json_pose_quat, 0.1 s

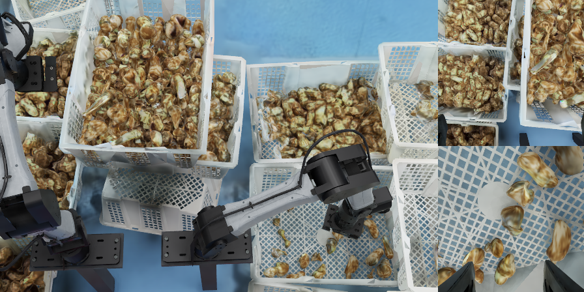R 107 -520 136, -1 1 -100, -36 -93 -1, 52. L 276 197 702, 49 1 -87, 1 -100 -1, 98. Camera -352 -164 1627, 44 -2 -90, -4 -100 0
{"right": {"position": [0.107, -0.520, 0.136], "rotation": [0.004, -0.984, 0.180, 0.006], "gripper": 0.052}, "left": {"position": [0.276, 0.197, 0.702], "rotation": [0.006, -0.968, -0.002, -0.253], "gripper": 0.098}}

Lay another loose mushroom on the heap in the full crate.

{"right": {"position": [0.102, -0.517, 0.133], "rotation": [0.008, -0.983, 0.183, 0.007]}}
